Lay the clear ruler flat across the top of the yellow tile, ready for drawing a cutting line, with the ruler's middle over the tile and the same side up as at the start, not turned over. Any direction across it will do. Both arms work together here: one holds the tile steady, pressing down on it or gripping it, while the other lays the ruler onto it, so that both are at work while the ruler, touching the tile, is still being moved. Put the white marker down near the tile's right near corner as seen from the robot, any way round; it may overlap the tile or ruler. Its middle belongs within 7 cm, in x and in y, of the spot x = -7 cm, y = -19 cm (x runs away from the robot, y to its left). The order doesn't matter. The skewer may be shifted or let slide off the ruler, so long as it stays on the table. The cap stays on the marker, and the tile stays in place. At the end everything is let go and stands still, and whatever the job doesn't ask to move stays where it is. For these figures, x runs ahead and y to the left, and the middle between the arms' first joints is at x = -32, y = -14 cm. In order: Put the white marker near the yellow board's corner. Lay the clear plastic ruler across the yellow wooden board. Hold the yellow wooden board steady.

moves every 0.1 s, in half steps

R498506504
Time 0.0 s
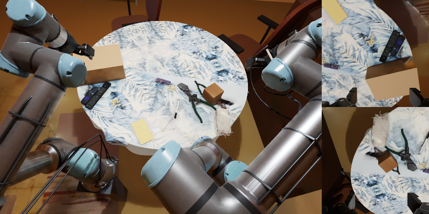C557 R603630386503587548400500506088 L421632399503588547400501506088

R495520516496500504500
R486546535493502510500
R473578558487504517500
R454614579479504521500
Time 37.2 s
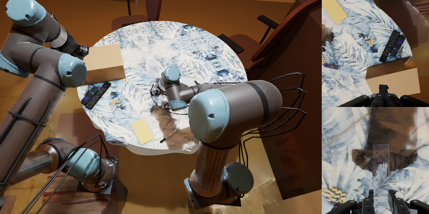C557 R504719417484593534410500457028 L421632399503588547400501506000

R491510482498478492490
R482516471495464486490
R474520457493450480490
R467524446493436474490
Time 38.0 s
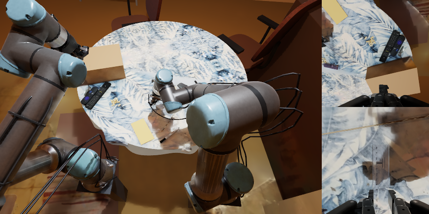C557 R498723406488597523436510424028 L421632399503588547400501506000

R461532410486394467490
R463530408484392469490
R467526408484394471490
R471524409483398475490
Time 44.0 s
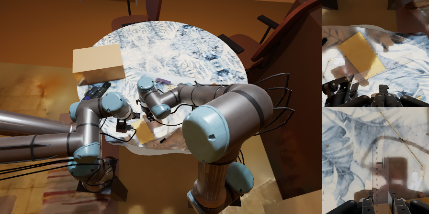C557 R490730380503600501535500406028 L467703366503594534400501506000

L511542475
L513542477502502500500
L517542477
L519542479
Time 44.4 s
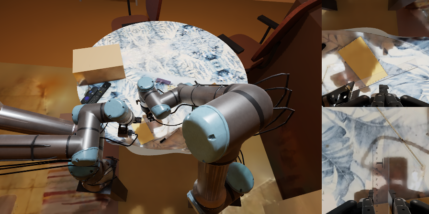C557 R490730380503600501535500406028 L468707363503594535400501507000

L521542479504502500500
L519542479
L521542481
L521542481
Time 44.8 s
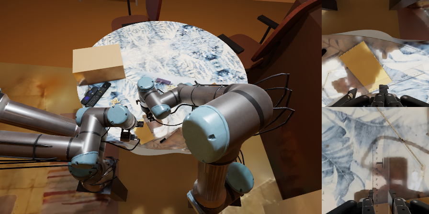C557 R490730380503600501535500406028 L470712360504593536400501508000

L523542481
L525542483502500502500
L525540483
L523538483
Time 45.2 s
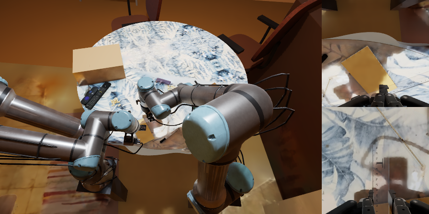C557 R490730380503600501535500406028 L473716358503593536400501508000

L523536485
L523532487
L523530489
L522528491
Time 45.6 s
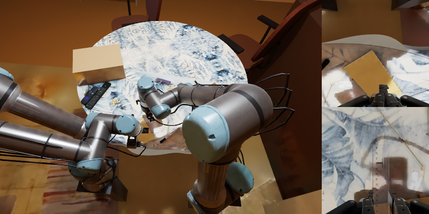C557 R490730380503600501535500406028 L476720357503593536400500508000

L522526493
L520522493
L518520493
L514518495
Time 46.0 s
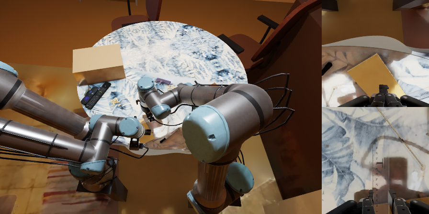C557 R490730380503600501535500406028 L479723356503593536400500508000

L512516495
L512514497
L510514497
L510512497
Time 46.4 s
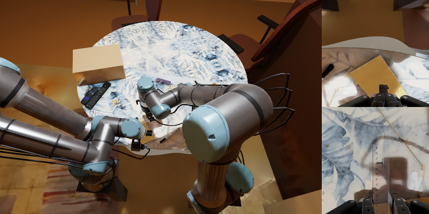C557 R490730380503600501535500406028 L480724355503593536400500508000

L510512497
L510512497
L508510498
L508510498
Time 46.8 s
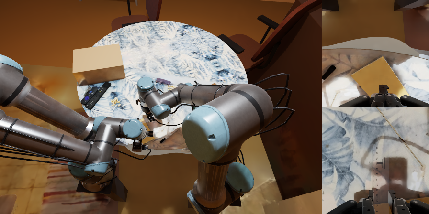C557 R490730380503600501535500406028 L482725355503593536400500508000

L506508498
L506508498
L506508498
L504508498
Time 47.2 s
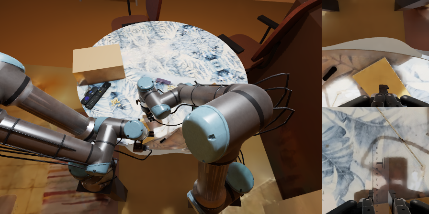C557 R490730380503600501535500406028 L482726355503593536400500508000

L504508498
L504508498
L506508498
L506508498
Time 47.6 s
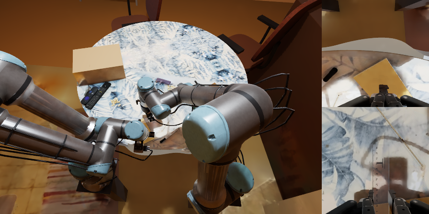C557 R490730380503600501535500406028 L483727354503593536400500508000

L506508498
L504506500
L502506500
L500504500
